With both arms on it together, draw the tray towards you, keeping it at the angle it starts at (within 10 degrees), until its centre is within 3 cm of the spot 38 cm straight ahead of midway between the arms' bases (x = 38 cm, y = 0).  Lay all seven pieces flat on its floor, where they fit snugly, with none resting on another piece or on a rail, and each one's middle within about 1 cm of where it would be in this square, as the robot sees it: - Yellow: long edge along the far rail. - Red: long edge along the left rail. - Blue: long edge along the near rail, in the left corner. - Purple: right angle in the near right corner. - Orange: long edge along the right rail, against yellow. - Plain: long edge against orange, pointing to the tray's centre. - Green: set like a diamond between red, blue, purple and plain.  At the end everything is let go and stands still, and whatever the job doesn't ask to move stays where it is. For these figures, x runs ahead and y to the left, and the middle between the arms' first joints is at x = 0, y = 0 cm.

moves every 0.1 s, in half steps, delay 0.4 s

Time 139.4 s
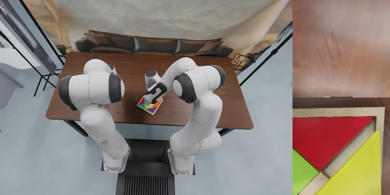C561 R524773395514599490554501584065e557630341 L450756399500600500478500597000e457619323

R493516505
R493514505
R494514503
R494512503
R494508503
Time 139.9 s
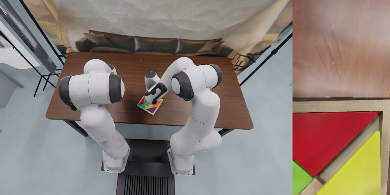C561 R524776395514598490554501584065e557632344 L450756399500600500478500597000e457619323

R494506503
R493504505
R493504505
R494504503
R495504502
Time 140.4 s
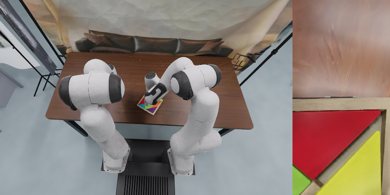C561 R524777395514598490554501584065e556633345 L450756399500600500478500597000e457619323

R496502500
hold
hold
hold
hold
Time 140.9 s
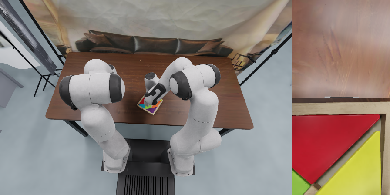C561 R523778396514599491553500585065e555634345 L449756399499600500478500597000e457619323

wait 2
R499500502
R498502504
R497502505
R496504507
R495504509
R495504509
R494504508
R494504508
R494502508
R494502508
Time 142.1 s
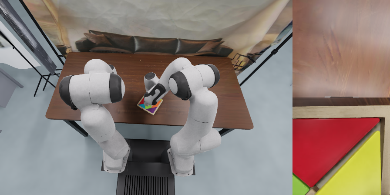C561 R523778397513599492553500585065e555634345 L450756399499600500478500597000e457619323

R494502508
R495502506
R495502504
R496502503
R496502503
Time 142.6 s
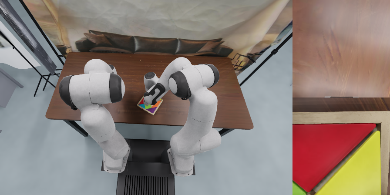C561 R522778398513599492554499584065e555634346 L450756399499600500478500597000e457619323

R496500503
R496500503
R496500503
hold
hold
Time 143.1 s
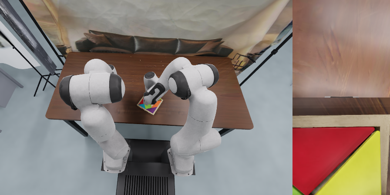C561 R522778398513599492554499584065e554635346 L450756399499600500478500597000e457619323

R497498501
hold
R497500501
hold
hold
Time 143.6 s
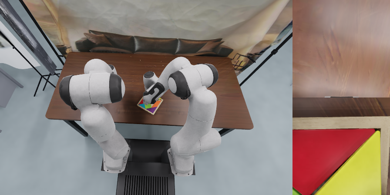C561 R521778399514599492553499585065e554635347 L450756399499600500478500597000e457619323

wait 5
R500500500501502503500
hold
hold
R500502500503500504500
R500502500503500506500
R500502500505500507500
R503504499505500507500
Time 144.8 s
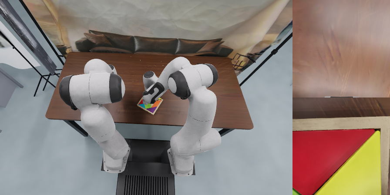C561 R521778399514599492554500584065e554635347 L450756399499600500477500597000e457619323

R505504496503498506500
R505502494503498506500
R505502494503498506500
R505502494503498506500
R505502494503498506500
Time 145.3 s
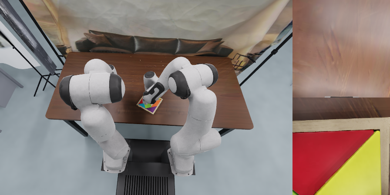C561 R520779400510599494554500584065e555636347 L450756399499600500477500597000e457619323

R503502495503498506500
R503500495503498506500
R502500496504498505500
R502502496504498505500
R502502496
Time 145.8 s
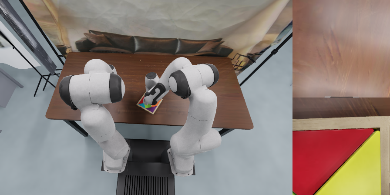C561 R521779400507600496554500584065e555636348 L450756399499600500477500597000e457619323

R502502496503498504500
R504502497
R504502497
R504500497
hold
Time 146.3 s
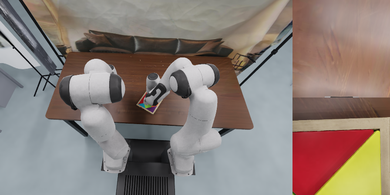C561 R520780400503600498554500584065e556636348 L450756399499600500477500597000e457619323

hold
hold
hold
R501500498500500500514 L500500500500500500540
R501500498500500500514 L500500500500500500540
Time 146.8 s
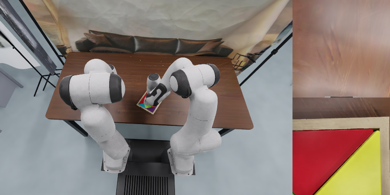C561 R521780400502600498554500584065e556636348 L450756399499600500477500597000e457619323

R501500498500500500510 L500500500500500500540
L500500500500500500540
L500500500500500500533
L500500500500500500520
hold
hold
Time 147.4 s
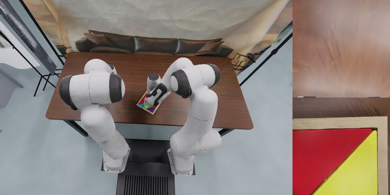C561 R521780400502600498554500584078e557636348 L450756399499600500477500597058e457619323

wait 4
R498496499
R498494499
R500480500
R500464500
R502436496
R507410495
R513382484
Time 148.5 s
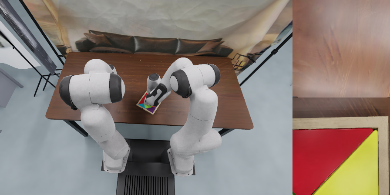C561 R521780399502600498554500584078e557635347 L450756399499600500477500597077e457619323

R518362473501500498500
R526352459
R530348446
R534358439501500498500
R534368434
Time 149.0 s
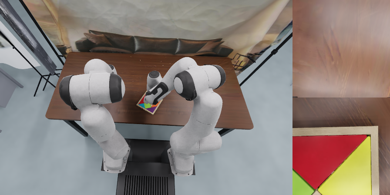C561 R520768399501600498554501584078e559629338 L450756399499600500477500597077e457619323

R530392439502500501500
R524412445
R512440456
R501460464
R492476476499500506500
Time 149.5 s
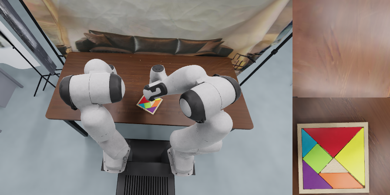C561 R525745391502600499554500584078e559618313 L450756399499600500477500597077e457619323

R489484483499500506500
R487486486498500508500
R487486491498498508500
R487484491499498506500
R486484493499498506500
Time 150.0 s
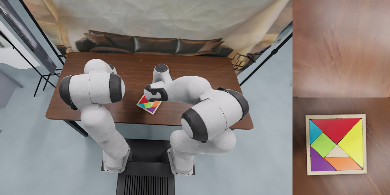C561 R529739387503600501554498584078e559616299 L450756399499600500477500597077e457619323

R489484492
R492488494
R498492495
hold
hold
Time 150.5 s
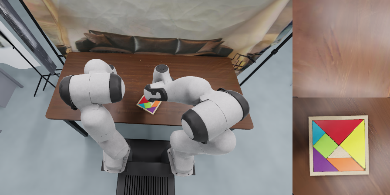C561 R527738386501600500553499584078e559616298 L450756399499600500477500597077e457619323

R502504501
R500504500
hold
hold
hold
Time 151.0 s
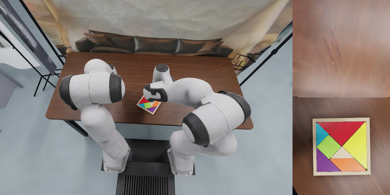C561 R527737385500600500553500585078e559616296 L450756399499600500477500597077e457619323

hold
hold
hold
hold
hold
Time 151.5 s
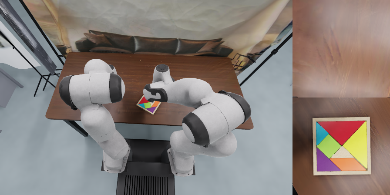C561 R527737385500600500553500585078e559616296 L450756399499600500477500597077e457619323

hold
hold
hold
hold
hold
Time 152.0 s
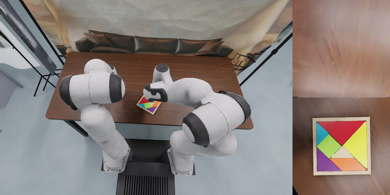C561 R527737385500600500553500585078e559616296 L450756399499600500477500597077e457619323

hold
hold
hold
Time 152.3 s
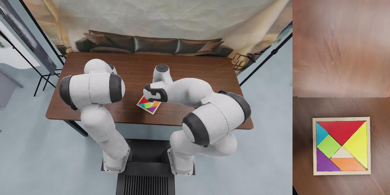C561 R527737385500600500553500585078e559616296 L450756399499600500477500597077e457619323

hold
hold
R498500504
R498500504
R500498504
R500498504
done
